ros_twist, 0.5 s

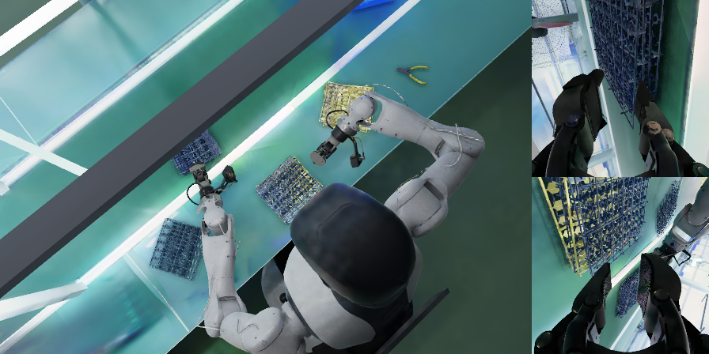R 283 -218 146, -9 83 -55, -6 54 84, 26. L 565 117 59, 88 -28 -38, -36 12 -93, 27. Camera 194 101 1394, 13 -11 -99, -66 -75 0

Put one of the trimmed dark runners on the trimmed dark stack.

right_twist: {linear: {x: 0.000, y: 0.000, z: 0.000}, angular: {x: 0.00, y: 0.00, z: 0.00}}
right_gripper: {position: 0.026}
left_twist: {linear: {x: -0.036, y: 0.012, z: 0.129}, angular: {x: 0.06, y: 0.18, z: -0.01}}
left_gripper: {position: 0.026}
